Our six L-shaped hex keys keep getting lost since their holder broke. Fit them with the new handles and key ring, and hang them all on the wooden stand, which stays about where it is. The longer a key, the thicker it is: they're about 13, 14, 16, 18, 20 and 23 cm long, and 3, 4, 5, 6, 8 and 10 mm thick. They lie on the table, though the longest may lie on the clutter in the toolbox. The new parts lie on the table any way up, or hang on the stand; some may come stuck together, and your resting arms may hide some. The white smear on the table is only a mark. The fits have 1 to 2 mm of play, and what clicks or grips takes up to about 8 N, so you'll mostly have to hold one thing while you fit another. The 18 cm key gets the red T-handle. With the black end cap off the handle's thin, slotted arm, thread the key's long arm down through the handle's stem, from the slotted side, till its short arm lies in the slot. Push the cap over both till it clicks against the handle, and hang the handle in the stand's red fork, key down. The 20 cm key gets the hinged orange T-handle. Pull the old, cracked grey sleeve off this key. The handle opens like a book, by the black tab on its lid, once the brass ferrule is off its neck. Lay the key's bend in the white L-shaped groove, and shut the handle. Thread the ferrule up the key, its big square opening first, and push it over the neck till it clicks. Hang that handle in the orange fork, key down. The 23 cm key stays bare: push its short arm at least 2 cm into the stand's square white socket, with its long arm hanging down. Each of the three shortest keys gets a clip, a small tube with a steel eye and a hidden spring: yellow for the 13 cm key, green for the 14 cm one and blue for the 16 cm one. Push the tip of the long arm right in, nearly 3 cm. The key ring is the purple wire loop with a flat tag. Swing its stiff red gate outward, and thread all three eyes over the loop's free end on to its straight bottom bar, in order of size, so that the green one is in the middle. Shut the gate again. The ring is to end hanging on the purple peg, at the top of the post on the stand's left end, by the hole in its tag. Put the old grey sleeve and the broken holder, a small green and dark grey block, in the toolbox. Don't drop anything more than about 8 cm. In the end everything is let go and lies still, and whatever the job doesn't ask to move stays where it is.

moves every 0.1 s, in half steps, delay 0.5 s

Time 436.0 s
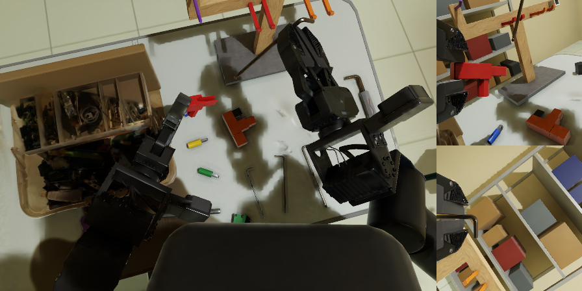C577 R536620328468500595577558526007e622638214 L489653308530539587464589472024e428641178

L520498510502506507490
L520498510502504507490
L518496510503504505490
L518498508503504505490
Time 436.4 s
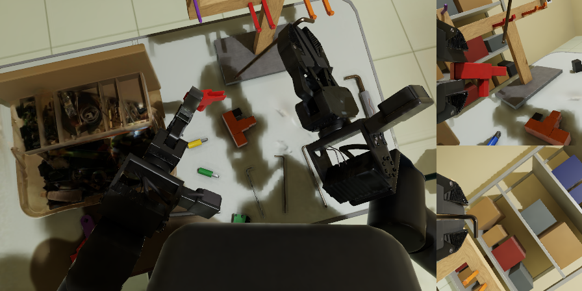C577 R536620328468500595577558526007e622638215 L493653311530540587458587475024e430644184

L517498507501504504490
Re508494509 L515498507501504504490
Re509494511 L513498506
L513500506501502503490
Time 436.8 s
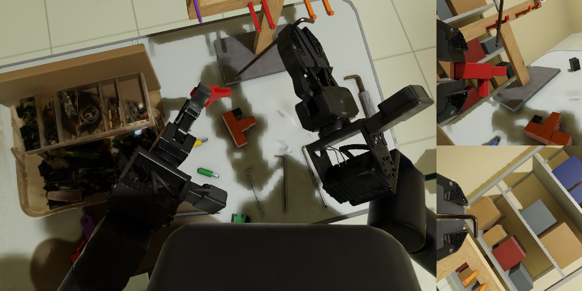C577 R536620327468500595577558526007e623638215 L497652313531540586453585477024e432646188

L513500504501504503490
L511498506501504504490
L511498506
L513498506501502503490
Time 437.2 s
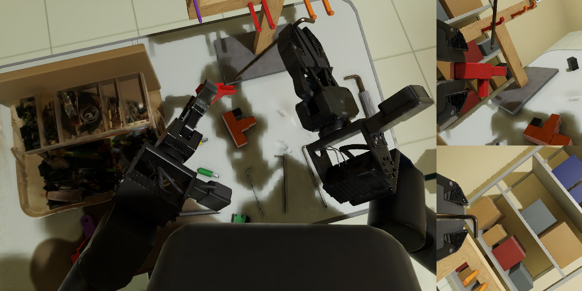C577 R536620328468500595577558526007e623638216 L499652315531540586451584478024e433647191

L513500504501504503490
L511498504501504504490
L511498506
L511498506501502503490
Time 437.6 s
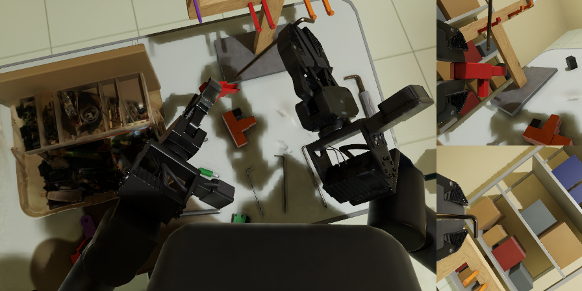C577 R536620327468500595577558526007e623637216 L501652316532541586449583479024e434648192

L511500504
Re508496509 L508500502
Re508496509 L506500500
L503498499
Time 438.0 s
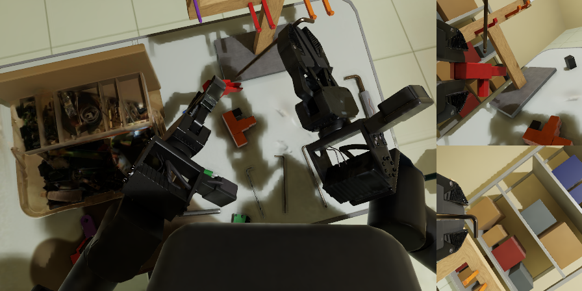C577 R536620327468500595577558526007e624637217 L503652317532541585447582480024e435648194

L503498499
hold
hold
hold
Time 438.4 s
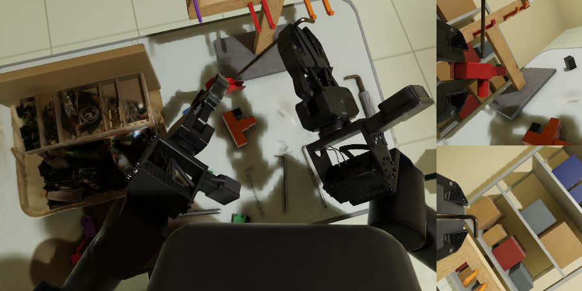C577 R536620328468500595577558526007e624637217 L504652318532541585446582481024e436649196

R498504499
R496506501498498499494
R494506500
R496504501
R494506498
R494506498
R494506498
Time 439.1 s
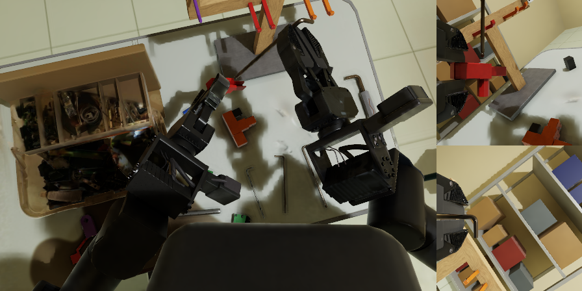C577 R536621327468500595577558526007e624637218 L504652318532541585446582481024e436649196

R494506498
R494506498
R492508498
R492510498
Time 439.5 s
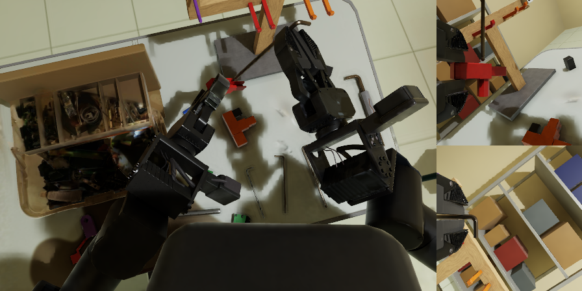C577 R535622327467501595577558526007e624637218 L504652318532541585446582481024e435649196

R492510498e501500504
R492512498
R494510498
R494508498
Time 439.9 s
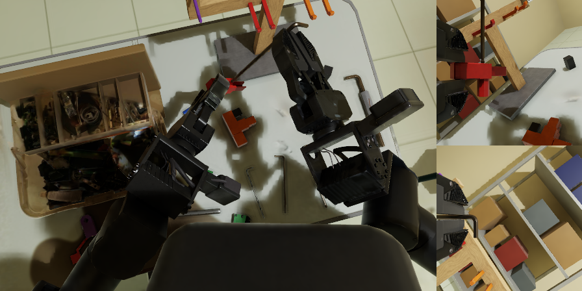C577 R534623327468501595577558526007e623638217 L504652317532541585446582481024e435649196

R494506498
R494506498
R494506498
R492508498
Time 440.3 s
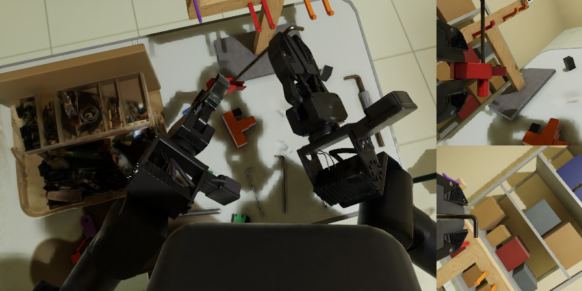C577 R533625327467501595577558526007e623638218 L504652317532541585446582481024e435649196

R494506498
R494504498
R494506498
R494508498
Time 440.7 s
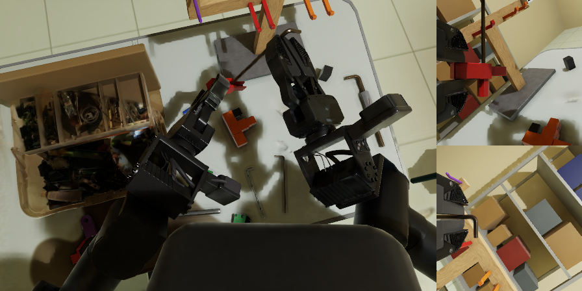C577 R532626326467501595577558526007e622639217 L504652317532541585446582481024e435649196

R496506499
R494504498
R494506498
R492508498
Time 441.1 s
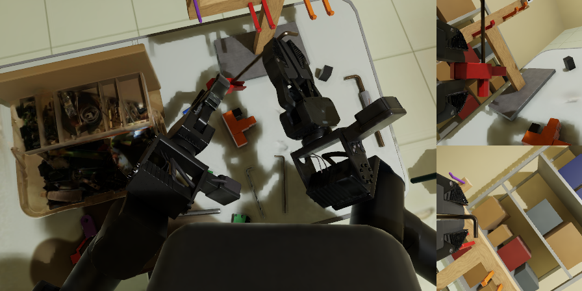C577 R531628326467501595577558526007e621640217 L504652317532541585446582481024e435649196

R494506498
R498500499
hold
hold
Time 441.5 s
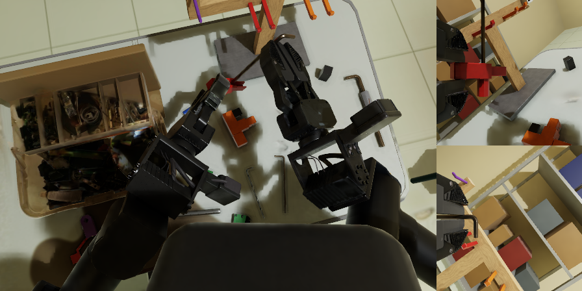C577 R530629326467501595577558526007e620640216 L504652317532541585446582481024e435649196

hold
R487516494
R476532490
R480532491
